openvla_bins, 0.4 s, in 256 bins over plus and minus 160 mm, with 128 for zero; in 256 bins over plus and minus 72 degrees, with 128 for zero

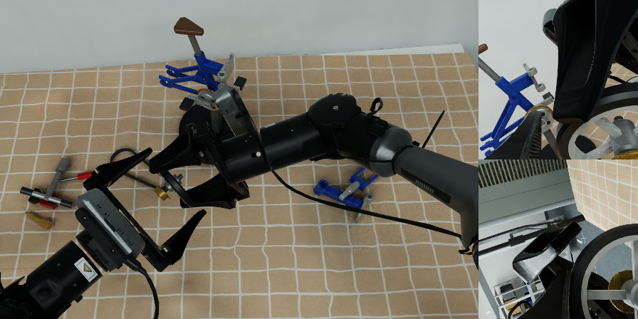R -86 29 625, -93 33 19, 36 58 74, 79. L -90 36 614, 68 -61 40, 65 76 5, 100. Camera 776, 0 -48 -88

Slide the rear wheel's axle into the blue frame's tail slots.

128 128 128 128 128 128 99 128 128 128 128 128 128 255
